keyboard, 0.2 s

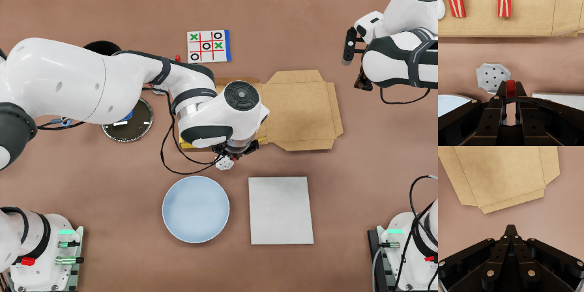R 391 855 521, 1 100 2, 24 -2 97, 0. L 32 938 335, -1 100 0, 100 1 5, 12. Camera 1032, -1 93 36, 100 1 0

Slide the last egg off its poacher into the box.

R> a11 f4 w6 k1 q1 x1 L> f8 x12
